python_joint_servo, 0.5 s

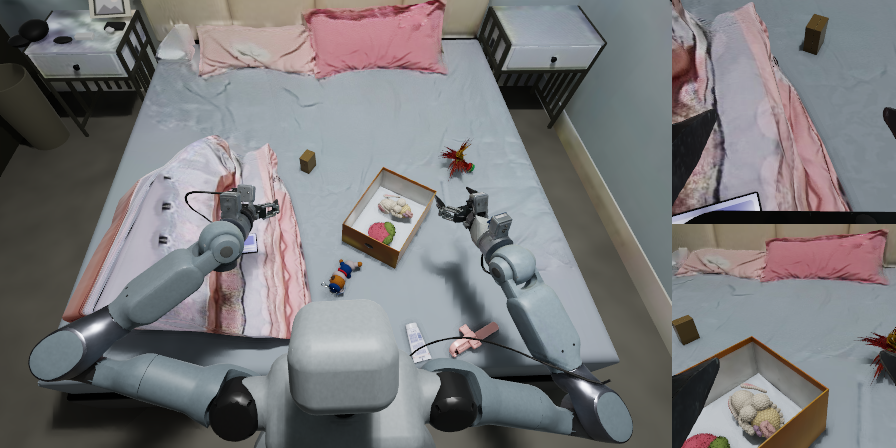R joints -88 18 70 123 87 -32 9, 544 -344 284, 94 24 -25, 24 -97 -2, 101. L joints 112 20 -101 -124 -140 30 -56, 543 215 288, 81 -12 -57, -13 -99 2, 101. Camera -92 5 1153, 53 -1 -85, -4 -100 -2
right.servo_j([-1.536, 0.310, 1.224, 2.146, 1.517, -0.566, 0.156])
right.gripper.move(0.101)
left.servo_j([1.960, 0.352, -1.769, -2.167, -2.452, 0.523, -0.973])
left.gripper.move(0.101)

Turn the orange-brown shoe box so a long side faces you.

right.servo_j([-1.537, 0.033, 1.104, 1.951, 1.558, -0.506, -0.023])
right.gripper.move(0.040)
